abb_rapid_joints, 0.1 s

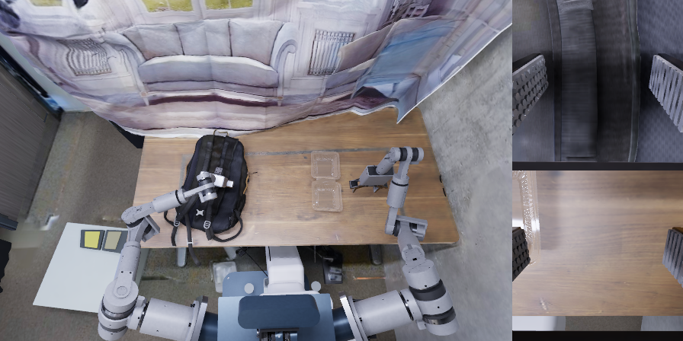R joints -61 80 120 -107 19 140 -2, 451 -421 139, 0 0 -100, -2 -100 0, 81. L joints 30 80 -40 -89 -43 91 -57, 533 197 85, 33 -7 -94, -27 -96 -3, 67. Camera 6 36 1322, 42 0 -91, -3 -100 -1
T_ROB_R: MoveAbsJ [-61.4,79.6,120.1,-106.7,19.4,140.5,-1.5], vmax, fine, tool0;
T_ROB_R: g_MoveTo 80.6;
T_ROB_L: MoveAbsJ [29.8,80.0,-39.9,-89.0,-43.1,91.5,-56.9], vmax, fine, tool0;
T_ROB_L: g_MoveTo 66.7;

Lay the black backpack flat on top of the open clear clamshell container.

T_ROB_R: MoveAbsJ [-61.0,79.5,120.0,-106.4,19.4,140.5,-1.6], vmax, fine, tool0;
T_ROB_L: MoveAbsJ [29.7,80.1,-39.8,-88.5,-43.3,91.4,-56.7], vmax, fine, tool0;
T_ROB_L: g_MoveTo 70.0;
